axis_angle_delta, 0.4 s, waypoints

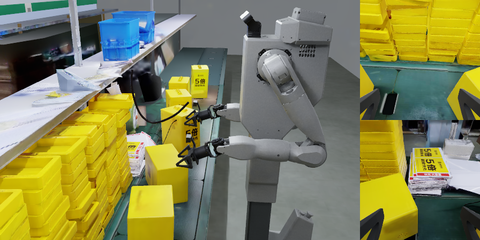R 441 -252 380, 94 -2 -35, -2 -100 0, 89. L 437 254 362, 92 0 -39, 0 -100 1, 89. Base. Camera 277 1847 1153, 9 -93 -34, -100 -10 0

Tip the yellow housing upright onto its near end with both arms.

left position: 0.0 0.0 0.0
base: 1.9 -0.8 0.0
